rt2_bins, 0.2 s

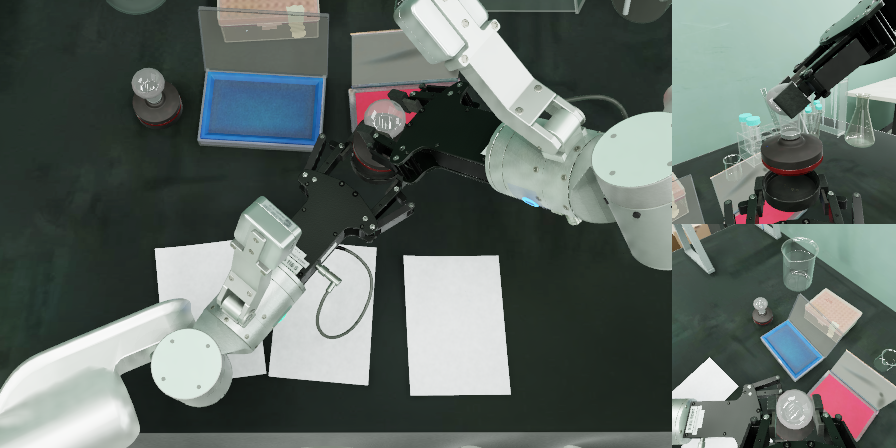R 442 -27 237, 47 60 -64, 79 -61 1, 34. L 443 -21 142, 79 -61 0, -61 -79 4, 51. Camera 150 8 859, 31 1 -95, 4 -100 1

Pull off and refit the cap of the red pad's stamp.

0 128 128 128 128 128 128 255 128 128 134 128 128 128 218
